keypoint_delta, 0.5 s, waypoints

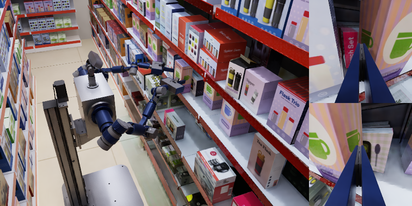R 212 986 1714, 70 16 70, 70 7 -71, 0. L 147 984 1885, 99 15 -5, -4 -7 -100, 0. Base. Camera 1442, 0 56 83, 100 0 0

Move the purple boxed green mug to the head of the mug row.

R528501510500500499500500499 L526500510500500500500500500 B500500500
